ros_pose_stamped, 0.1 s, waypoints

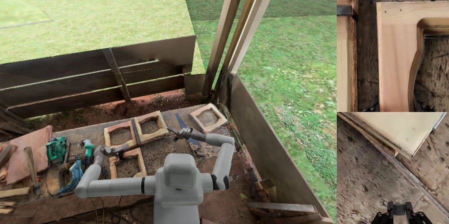R 447 -13 41, 24 33 -91, 81 -59 0, 19. L 306 458 19, 11 -37 -92, -95 -31 1, 54. Camera -120 44 1337, 56 -1 -83, -4 -100 -2
right_pose: {position: {x: 0.4473, y: -0.0131, z: 0.0413}, orientation: {x: -0.872, y: -0.442, z: -0.186, w: 0.094}}
right_gripper: {position: 0.0192}
left_pose: {position: {x: 0.3058, y: 0.4583, z: 0.0187}, orientation: {x: 0.795, y: -0.574, z: 0.155, w: 0.121}}
left_gripper: {position: 0.0536}

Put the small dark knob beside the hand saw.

right_pose: {position: {x: 0.4204, y: -0.0696, z: 0.0409}, orientation: {x: -0.873, y: -0.439, z: -0.188, w: 0.093}}
right_gripper: {position: 0.0000}
left_pose: {position: {x: 0.3057, y: 0.4639, z: 0.0168}, orientation: {x: 0.797, y: -0.573, z: 0.151, w: 0.116}}
left_gripper: {position: 0.0133}
